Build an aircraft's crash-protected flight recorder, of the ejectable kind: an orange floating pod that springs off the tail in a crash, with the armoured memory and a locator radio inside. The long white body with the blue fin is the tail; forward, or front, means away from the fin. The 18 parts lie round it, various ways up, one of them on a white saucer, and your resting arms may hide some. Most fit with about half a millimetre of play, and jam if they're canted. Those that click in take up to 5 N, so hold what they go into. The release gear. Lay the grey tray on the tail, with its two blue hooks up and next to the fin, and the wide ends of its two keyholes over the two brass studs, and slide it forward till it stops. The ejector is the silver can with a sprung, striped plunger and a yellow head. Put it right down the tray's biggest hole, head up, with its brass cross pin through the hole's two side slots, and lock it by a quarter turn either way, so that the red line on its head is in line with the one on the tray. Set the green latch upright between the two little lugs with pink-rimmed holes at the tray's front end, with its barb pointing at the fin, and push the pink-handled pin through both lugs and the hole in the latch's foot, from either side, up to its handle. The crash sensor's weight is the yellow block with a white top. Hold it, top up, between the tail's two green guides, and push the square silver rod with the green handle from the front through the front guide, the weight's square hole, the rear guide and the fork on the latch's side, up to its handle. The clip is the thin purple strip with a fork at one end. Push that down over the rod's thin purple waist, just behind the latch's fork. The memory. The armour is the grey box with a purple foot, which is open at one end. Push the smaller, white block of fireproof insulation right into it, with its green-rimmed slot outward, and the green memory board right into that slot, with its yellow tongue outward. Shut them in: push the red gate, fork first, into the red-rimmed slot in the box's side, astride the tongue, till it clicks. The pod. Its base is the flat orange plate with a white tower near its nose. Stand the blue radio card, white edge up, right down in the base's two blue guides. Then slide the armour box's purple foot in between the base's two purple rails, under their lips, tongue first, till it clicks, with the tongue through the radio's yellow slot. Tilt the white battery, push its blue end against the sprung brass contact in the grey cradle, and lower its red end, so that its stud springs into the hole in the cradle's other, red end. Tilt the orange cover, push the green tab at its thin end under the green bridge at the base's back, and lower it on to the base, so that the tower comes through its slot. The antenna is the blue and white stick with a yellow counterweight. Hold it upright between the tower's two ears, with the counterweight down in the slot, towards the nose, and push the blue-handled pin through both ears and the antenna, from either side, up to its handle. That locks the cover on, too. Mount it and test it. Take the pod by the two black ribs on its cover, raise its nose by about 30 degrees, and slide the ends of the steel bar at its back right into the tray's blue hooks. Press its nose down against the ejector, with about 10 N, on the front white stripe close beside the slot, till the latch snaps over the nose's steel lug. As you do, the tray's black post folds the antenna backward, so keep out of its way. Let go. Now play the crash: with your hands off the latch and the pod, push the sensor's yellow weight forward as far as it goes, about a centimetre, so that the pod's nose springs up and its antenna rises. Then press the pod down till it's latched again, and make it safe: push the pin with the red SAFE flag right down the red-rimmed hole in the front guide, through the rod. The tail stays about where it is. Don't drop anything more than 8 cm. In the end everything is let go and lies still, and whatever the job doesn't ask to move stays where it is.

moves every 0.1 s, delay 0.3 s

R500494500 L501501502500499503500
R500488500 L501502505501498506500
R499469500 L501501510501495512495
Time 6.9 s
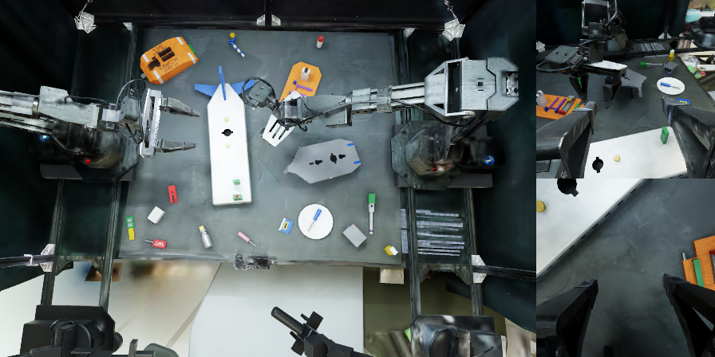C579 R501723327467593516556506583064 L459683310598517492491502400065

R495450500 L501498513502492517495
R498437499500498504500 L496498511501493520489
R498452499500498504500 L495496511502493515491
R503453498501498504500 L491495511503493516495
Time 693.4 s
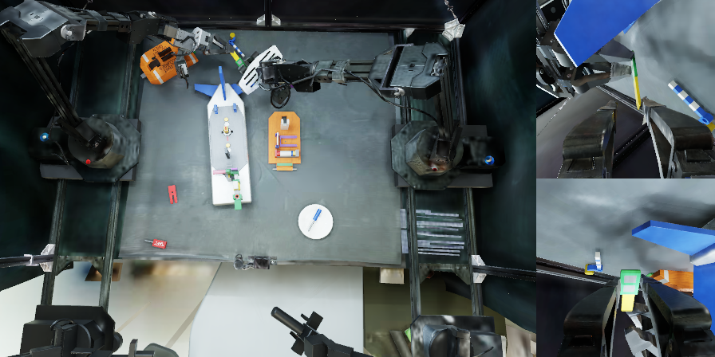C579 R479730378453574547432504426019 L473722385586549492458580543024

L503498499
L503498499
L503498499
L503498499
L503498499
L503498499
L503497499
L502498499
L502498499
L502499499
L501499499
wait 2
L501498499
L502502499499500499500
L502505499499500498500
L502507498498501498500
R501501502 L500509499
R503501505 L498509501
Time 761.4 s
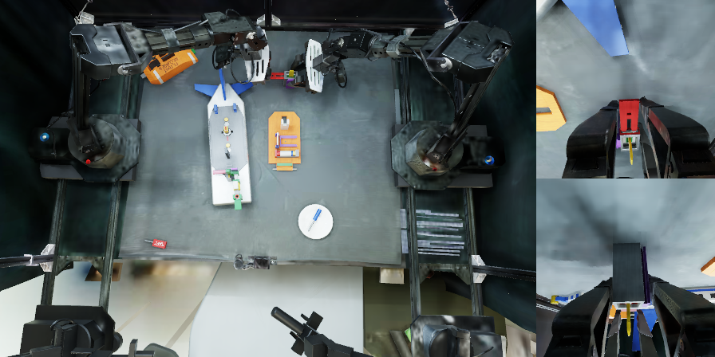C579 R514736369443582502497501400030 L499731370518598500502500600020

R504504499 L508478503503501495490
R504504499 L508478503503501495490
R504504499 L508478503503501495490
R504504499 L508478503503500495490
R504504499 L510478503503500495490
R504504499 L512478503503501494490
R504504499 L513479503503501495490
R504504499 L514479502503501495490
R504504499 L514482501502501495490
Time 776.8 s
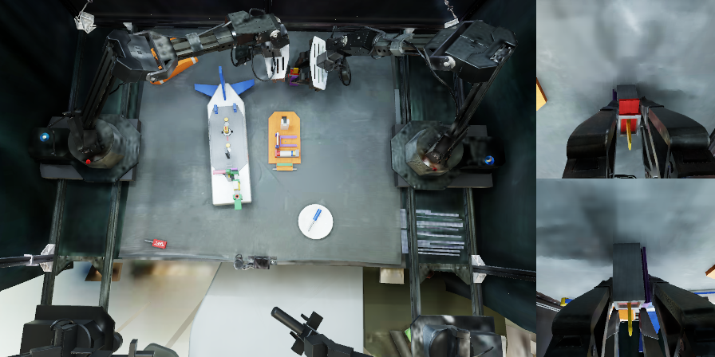C579 R518736372444583504494501400030 L512731373516599503501497600020

R494504490 L502499499
R494504490 L502499499
R494504490 L502499499
R494504490 L503499499
R494504490 L503499499
R494504490 L502500499
R494504490 L502500499
R494504491499498499514 L502499499500500500520
R494503491499498499514 L502499499500500500520
R496502492500498500511 L500500499500500500516
R498494499 L495502501
R500492503 L484501505
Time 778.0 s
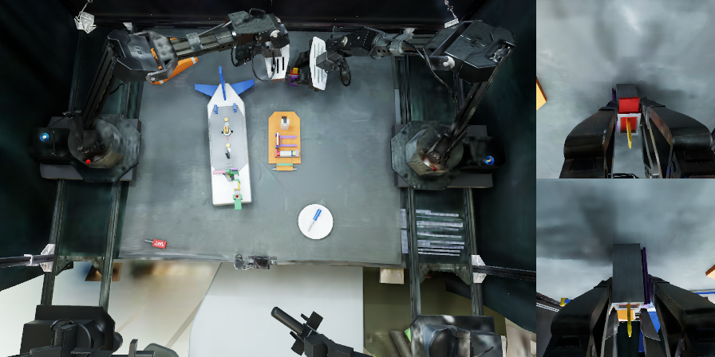C579 R517737371444583503495501400037 L512731372516599503501497600029

R501490506502501502500 L475501505500500500500
R500489506502501502500 L466495502502507500500
R500488506502501503500 L460492499504513500500
R500486506502500503500 L457487493506521500500
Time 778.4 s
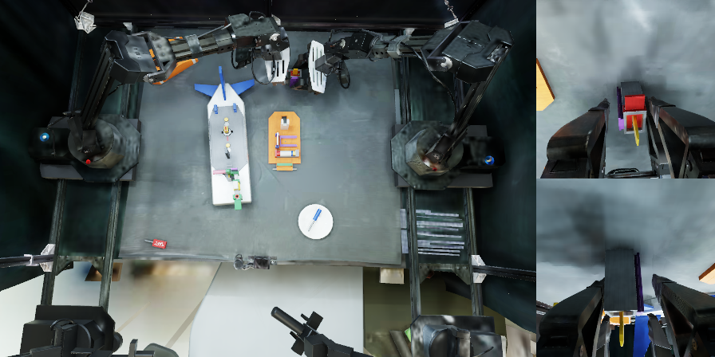C579 R517738369445583502496500400043 L511730370517599502502497600039

R500485505502500502500 L457485488508528500500
R503477505502500502500 L458483484509532500500
R505470504502500502500 L459483482509533501500
R507467504502500503500 L460485479510533502500
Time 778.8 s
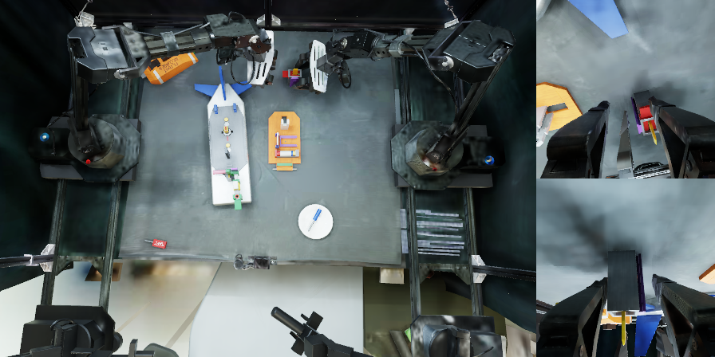C579 R518738370445583502496500400043 L502726366520598503519493598039

R509469504 L461486478510534502500
R507479504501500502506 L462487477510534502500
R504487504500499502506 L461487479511534502500
R501491504 L462488479511534502500
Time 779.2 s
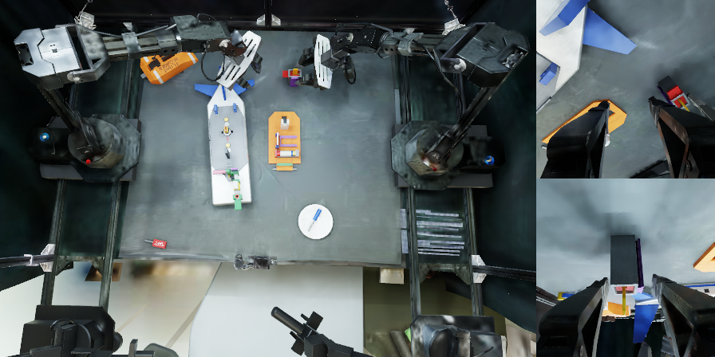C579 R520732370444583502497500400043 L489717360524597506557481580039

R499491504 L463489479511534503500
R497491504 L463490479512534504500
R497491504 L463490479512534504500
R497492503 L464491479512534504500
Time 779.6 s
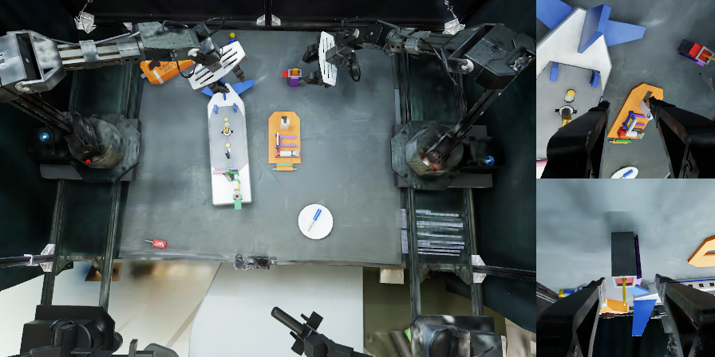C579 R523729370444583500498499400048 L476707350530595509587469539039

R497492503 L464491480512533504500
R497492504 L465492480512533505500
R497492503 L466493479513533505500
R497492503 L468494479513533505500
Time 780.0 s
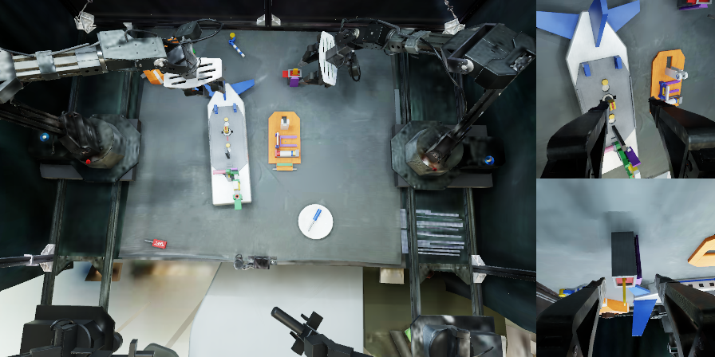C579 R523729370444583500498499400048 L465699341535593510594466493039

R498492504 L469494480513534505500
R498492504 L470494480513534505500
R498492503 L471495480513533505500
R497492504 L473495479513533504500
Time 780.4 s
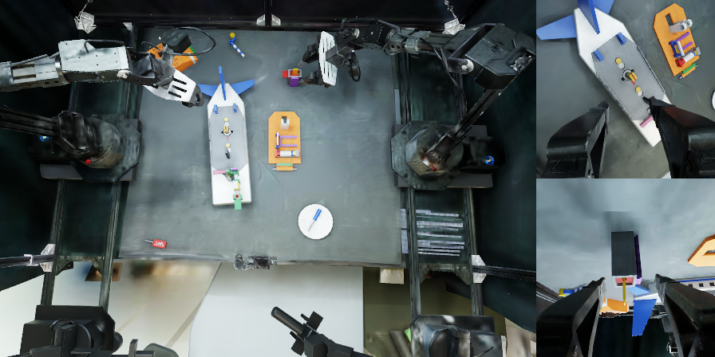C579 R523729370444583500498499400048 L453692332540591510581470449039

R497492504 L474496479513533504500
R498492503 L477497479513533504500
R498492503 L478498479513534505500
R497492503 L481499479513532504500
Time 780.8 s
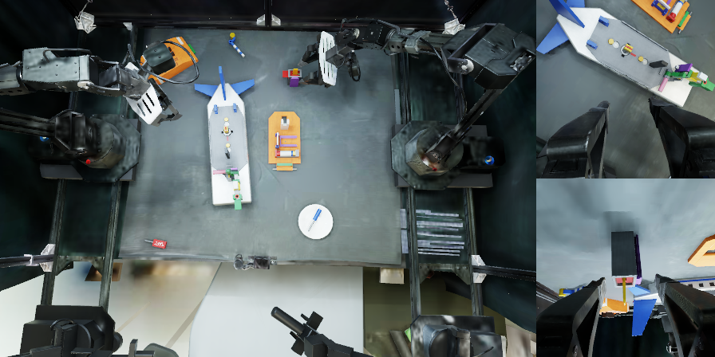C579 R523729370444583500498499400048 L443685323545589507550481416039

R497492504 L483499481511529504500
R498492503 L489504488508519504500
R498492503 L495507494506511505500
R498492503 L501509500504504505500
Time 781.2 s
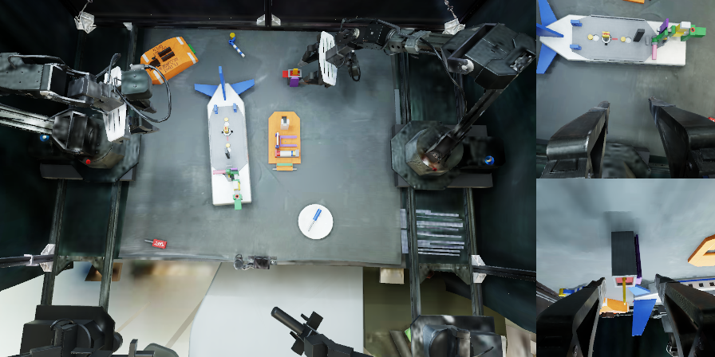C579 R523729370444583500498499400048 L434680314549587501510495401039

R498493503 L503511502503502505500
R497492504 L504511503502500505500
R497492504 L504511503502499505500
R498493503 L504511504502499505500
